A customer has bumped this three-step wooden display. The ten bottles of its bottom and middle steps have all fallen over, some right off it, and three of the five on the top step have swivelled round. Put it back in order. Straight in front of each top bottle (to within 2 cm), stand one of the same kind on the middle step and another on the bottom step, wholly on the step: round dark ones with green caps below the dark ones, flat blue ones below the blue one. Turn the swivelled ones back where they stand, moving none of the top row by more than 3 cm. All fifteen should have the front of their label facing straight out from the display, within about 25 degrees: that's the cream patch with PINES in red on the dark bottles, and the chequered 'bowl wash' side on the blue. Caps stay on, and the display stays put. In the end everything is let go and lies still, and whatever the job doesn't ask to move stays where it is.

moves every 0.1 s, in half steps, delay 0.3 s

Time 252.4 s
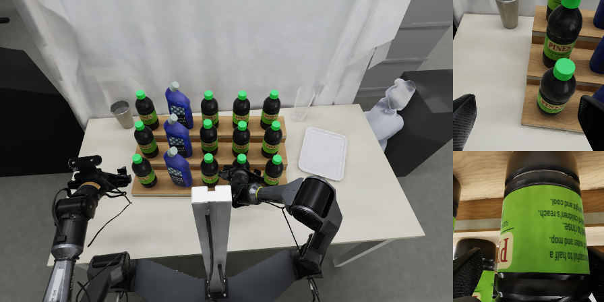C556 R521718372517565574402503520085 L414675350489563577599502513087

R486498501500498506500
R490490493
R497484484498502502500
R500472470
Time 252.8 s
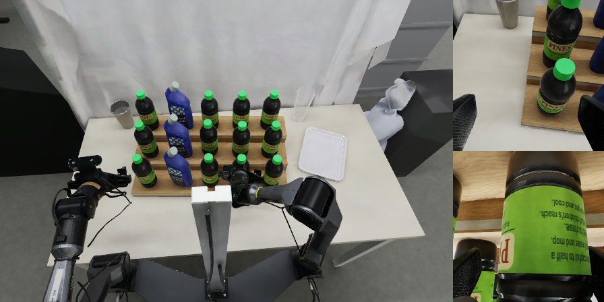C556 R521718372516565574402503519086 L414675350489563577599502513087

R498460458
R491454449496506506500
R485452447491510514500
R484454457487518523500
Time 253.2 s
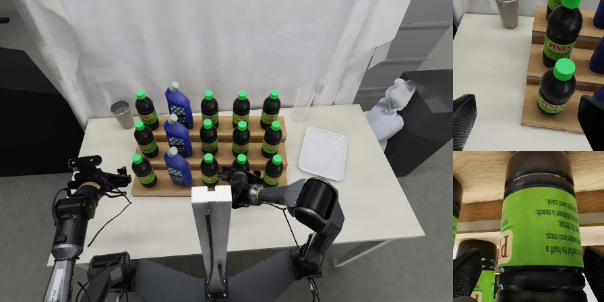C556 R520715368516566573402502520086 L414675350489563577599502513087

R486456467482522529500
R489460479480526533494
R491462485480526535494
R496462496480528535494
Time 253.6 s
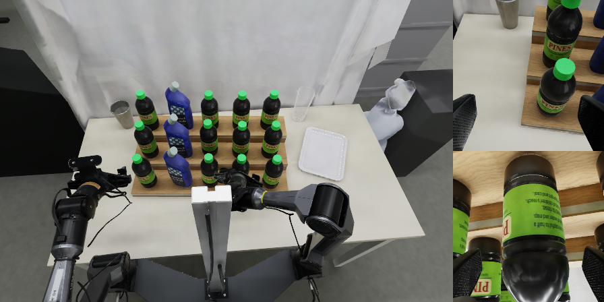C556 R517709362514571569404494526086 L414675350489563577599502513087

R498462502480530535500
R498464506480530535495
R498466508480530537500
R497466510478528537495
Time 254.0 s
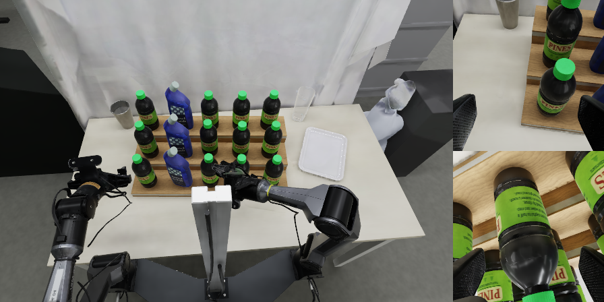C556 R514703360509580559411479541080 L414675350489563577599502513087

R497466510478528537500
R499468510478528537495
R502470508480528537500
R504472506480530535495
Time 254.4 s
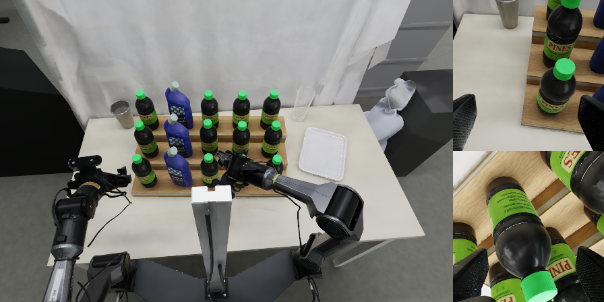C556 R513697363500588547428468561074 L414675350489563577599502513087

R506472506478530535500
R508472504478530537495
R510474503478528537500
R512476501478528537495
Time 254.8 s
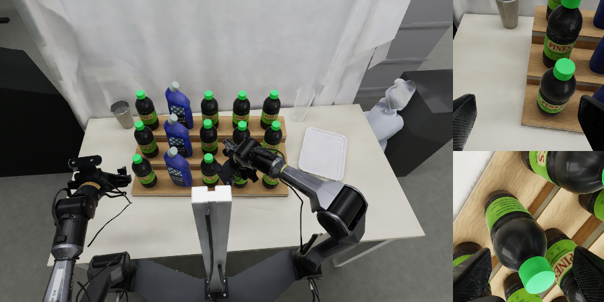C556 R514694365492592538444464575069 L414675350489563577599502513087

R512478501478528535500
R512478501478530535500
R512478501478530535500
R514478501478528537500
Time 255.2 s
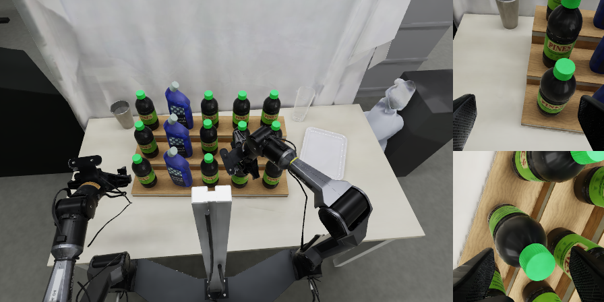C556 R516691366478594527468467589062 L414675350489563577599502513087

R514478501478528537500
R514480501478528537500
R514486497478528535500
R510490495485520523500
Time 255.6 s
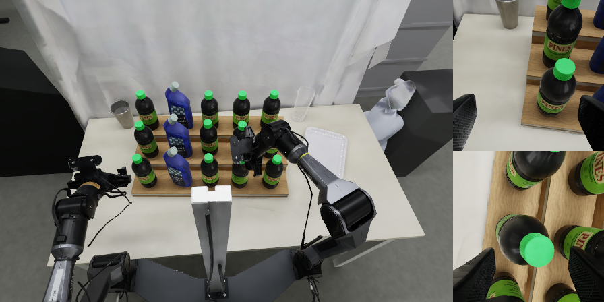C556 R519689368465591521490475596062 L414675350489563577599502513087

R508492494485516521500
R510490497485518521500
R512492497485520523500
R510492497482522527500
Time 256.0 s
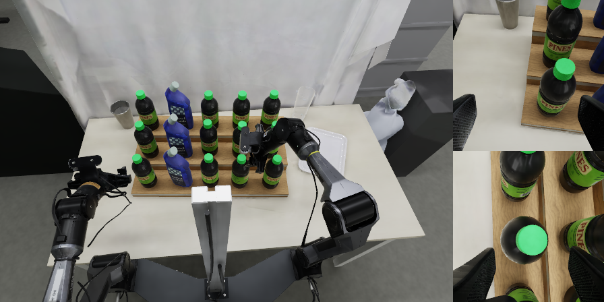C556 R521687368455588517507484598062 L414675350489563577599502513087

R510492497478526531500
R506492494485520525500
R500492494491510516500
R498492492496502508500
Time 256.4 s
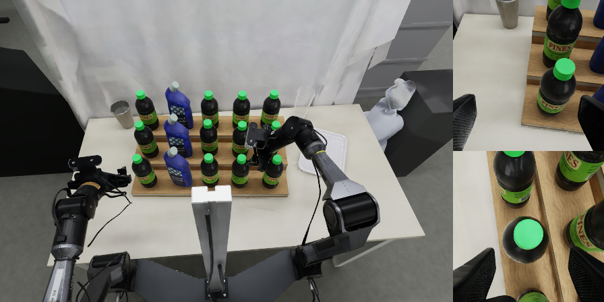C556 R524687370446583516522495597062 L414675350489563577599502513087

R496492492
R498494494
R496494496
R498494496
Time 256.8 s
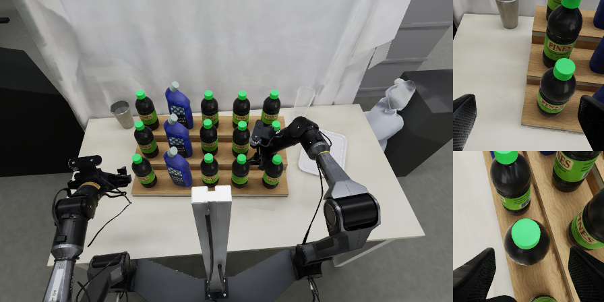C556 R524687369442580515526500597062 L414675350489563577599502513087

R498496496
hold
hold
hold
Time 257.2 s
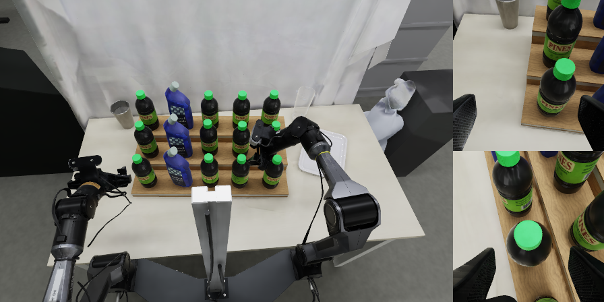C556 R524686369441580515526501596062 L414675350489563577599502513087

hold
R496506504502502500500
R492510508504504500500
R483522511504506500500
R475530515506508502500
R465538512504504502500
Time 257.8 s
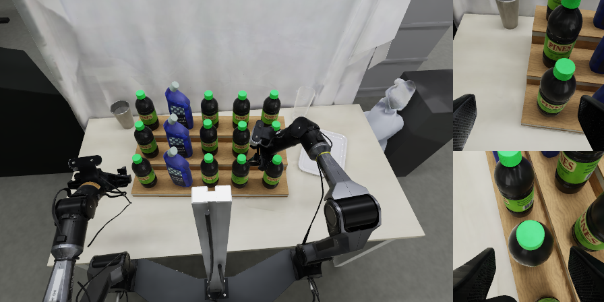C556 R524687369441580515527502596062 L414675350489563577599502513087

R461542510
R465540510
R471536508500498498500
R482524507
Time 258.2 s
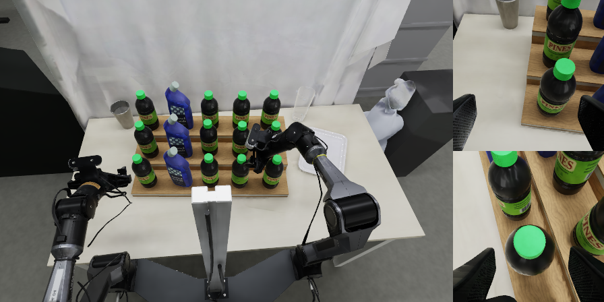C556 R520691369441579518529500596062 L414675350489563577599502513087

R488514505
R492508504
R494508504
R496508504500500500460
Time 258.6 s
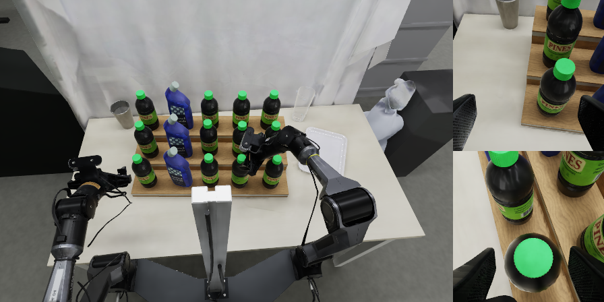C556 R517695370441579517529501596062 L414675350489563577599502513087

R496508506502500500460
R496506504502500500460
R496504502500500498476
R498504502500500498477
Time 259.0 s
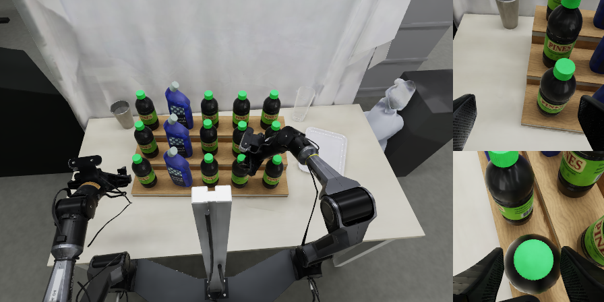C556 R516696370441579518529501596030 L414675350489563577599502513087

R498504502500500500477
R500496506500506500490
R499490510502514500490
R499476514504526502490
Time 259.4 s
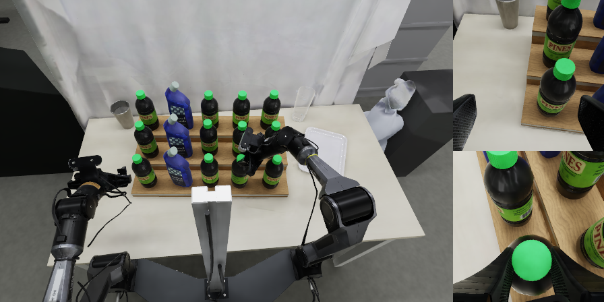C556 R516696370441579518529500596030 L414675350489563577599502513087

R501464518506534504490
R505458520510544507490
R509454525512550507490
R511452525514552507490
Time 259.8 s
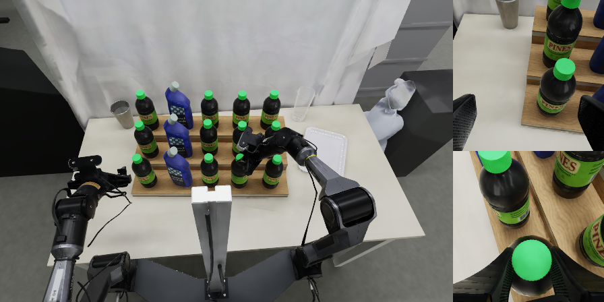C556 R515696371443579522538501592030 L414675350489563577599502513087

R513452525516554507490
R513452525516554509490
R511450525515554511490
R509450525515554511490
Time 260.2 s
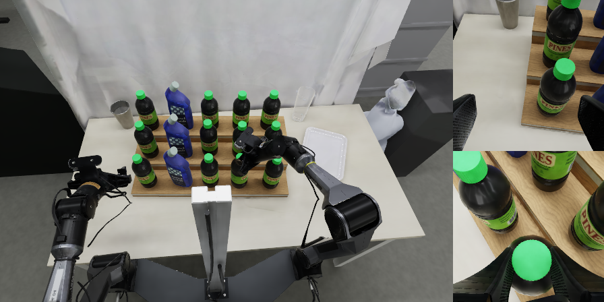C556 R515695372450580534558502582030 L414675350489563577599502513087

R509450523515552511490
R509452523513552511490
R509454521514550509490
R509454519514550509490
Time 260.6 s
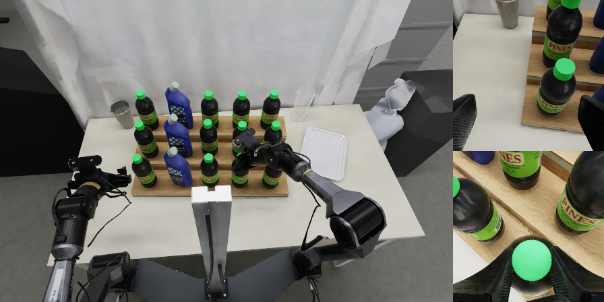C556 R517695373464580548581501558030 L414675350489563577599502513087

R509456519512550509490
R509456521512550509490
R509458521512550507490
R507458518512546505490
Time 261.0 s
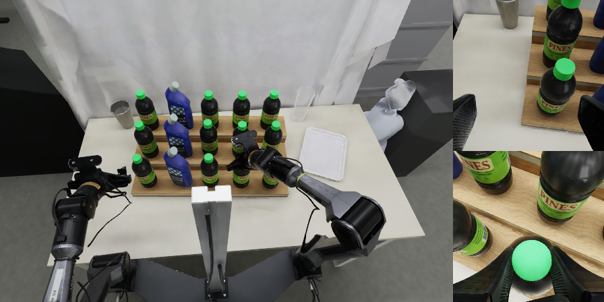C556 R518695373479580556594500534030 L414675350489563577599502513087

R507458518512540505490
R505458516512532505490
R503458516512526505490
R505464516510516503490
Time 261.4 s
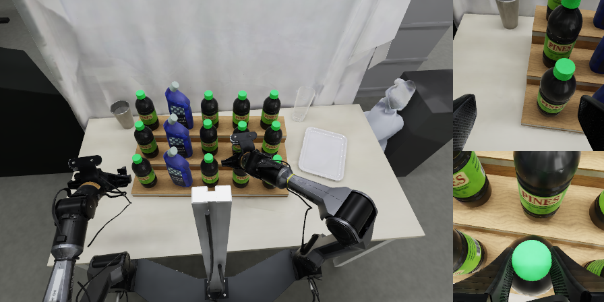C556 R518695373492580559599500512030 L414675350489563577599502513087

R507470514510510503490
R507478512508506500490
R509484511506504500490
R509488511506504500490
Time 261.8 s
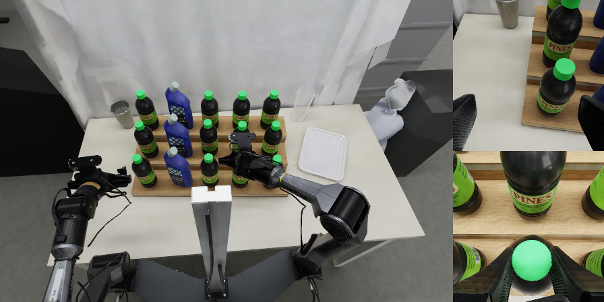C556 R518695373500580560600500500030 L414675350489563577599502513087

R509492511504504498490
R512496509
R512502507
R512506507502504498490
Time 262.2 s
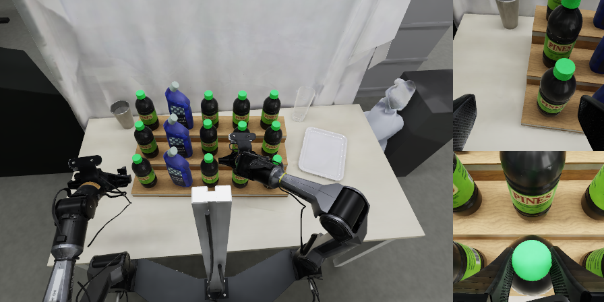C556 R518695373500580560600500500030 L414675350489563577599502513087

R512504507
R512504505
R512504505500504496533
R512504505500504496533
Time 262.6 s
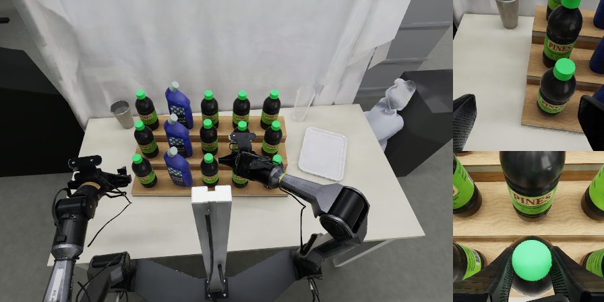C556 R518695373500580561600500499030 L414675350489563577599502513087

R512504505500504496525
R514496507502504498507
R512494507
R510494505
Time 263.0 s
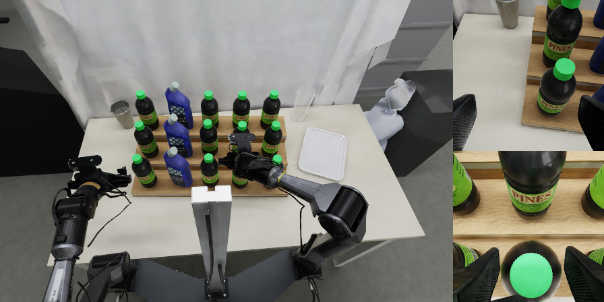C556 R518697373501580560600499499060 L414675350489563577599502513087

R508496502
R506496502
R504496502
R502496500
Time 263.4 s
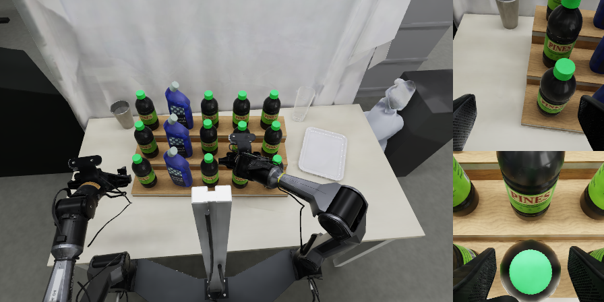C556 R518697374501580560600499499061 L414675350489563577599502513087

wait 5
R504490494
R507482486500502498500
R504464472500498500500
R498452462500494504500
R508446460502490508508
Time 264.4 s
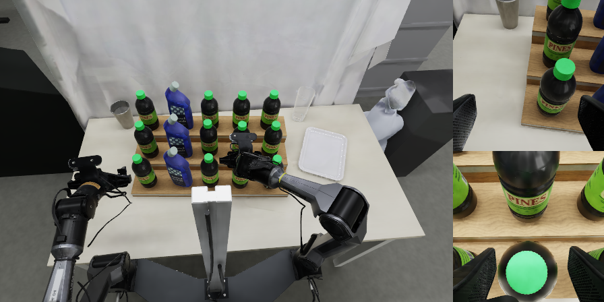C556 R519696374502579561600499498061 L414675350489563577599502513087

R526448463501486512508
R546460470501488510508
R561474475502490506505
R567484482504492506507
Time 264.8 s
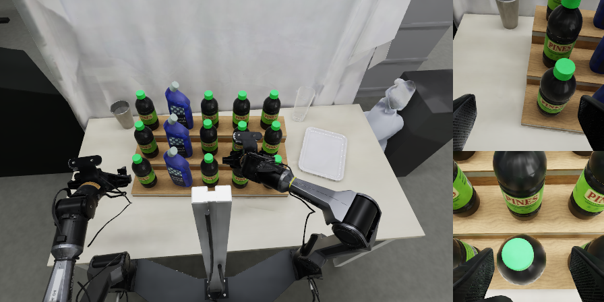C556 R522686368498578563600502501068 L414675350489563577599502513087

R565486486506492506506
R565488490508492504507
R565488490508492504505
R565488490510494503507
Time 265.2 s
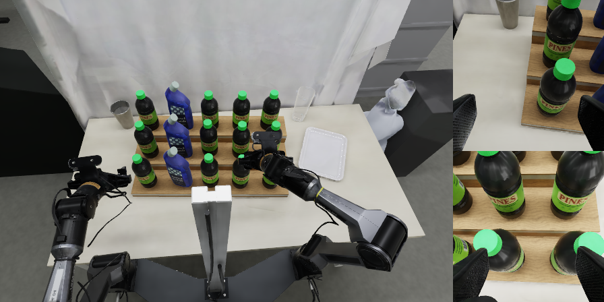C556 R535681365494576564600505503077 L414675350489563577599502513087

R563488489510496503506
R565486490512498503505
R569486490514500501500
R567486492516504501500
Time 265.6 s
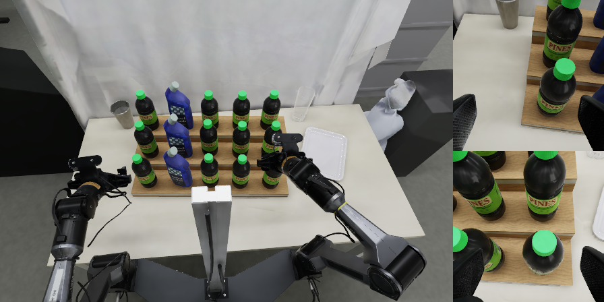C556 R547679363493574567600505504084 L414675350489563577599502513087

R558488493516504499500
R546488495514504499500
R524490499510502501500
R518490501510502501500
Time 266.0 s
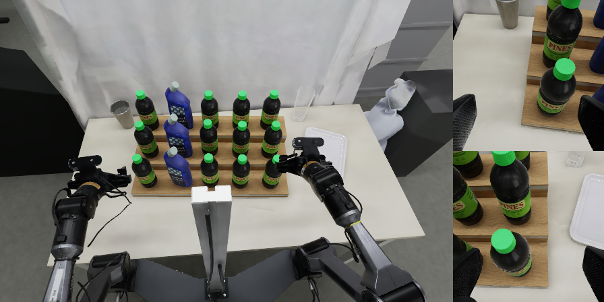C556 R562677360497568573600504501087 L414675350489563577599502513087

R518492501510502501500
R520492501510504501500
R516492501510502501500
R512490503510502501500
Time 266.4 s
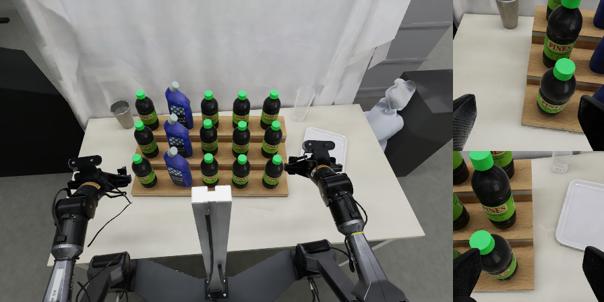C556 R568676359500566575600502498087 L414675350489563577599502513087

R510490503508502500500
R510492505508502502500
R510492505508502502500
R508492504508500502500
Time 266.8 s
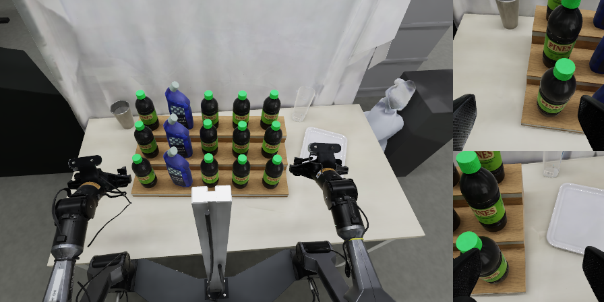C556 R571676358503563577600501495087 L414675350489563577599502513087

R502492506508500502500
R498494506506498502500
R496494508
R496494508
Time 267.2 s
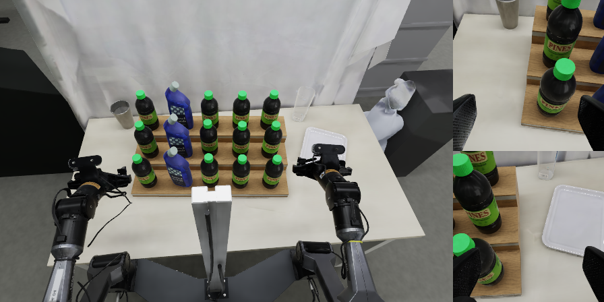C556 R573676357504562578600501494087 L414675350489563577599502513087

R496494508
R496494508
R496494506
R498496504
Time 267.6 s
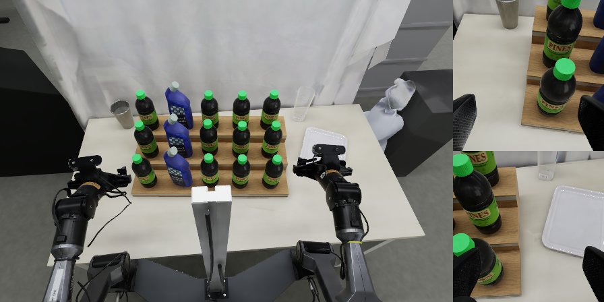C556 R573675358504562579600501494087 L414675350489563577599502513087

hold
hold
hold
hold
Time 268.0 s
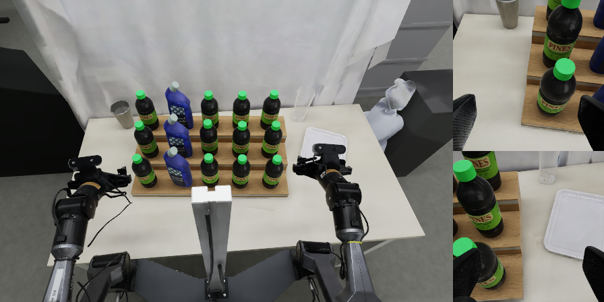C556 R573675358503560580600502495087 L414675350489563577599502513087

hold
hold
hold
hold
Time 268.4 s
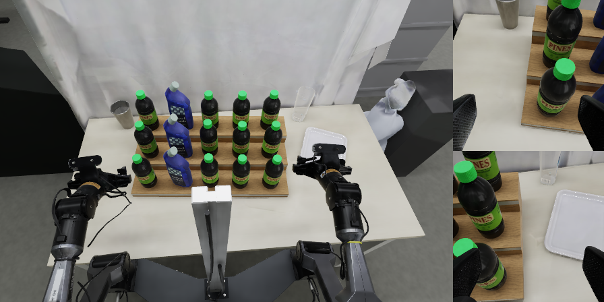C556 R573675358503560580600502495087 L414675350489563577599502513087

hold
hold
hold
hold
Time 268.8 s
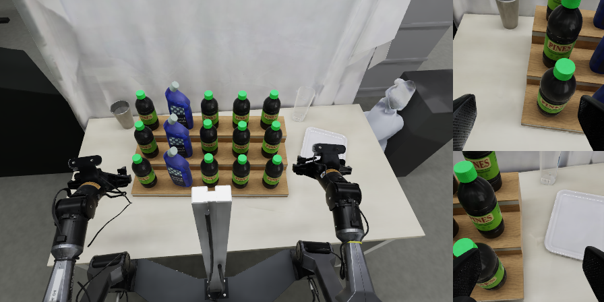C556 R573675358503560580600502495087 L414675350489563577599502513087

hold
hold
hold
hold
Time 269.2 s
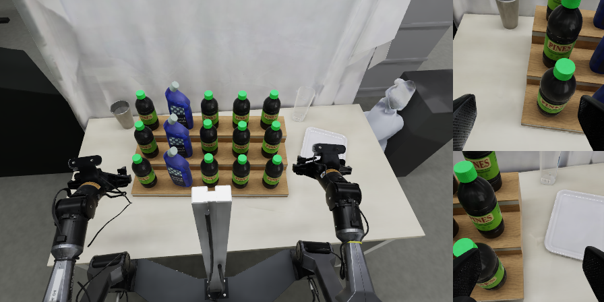C556 R573675358503560580600502495087 L414675350489563577599502513087

done
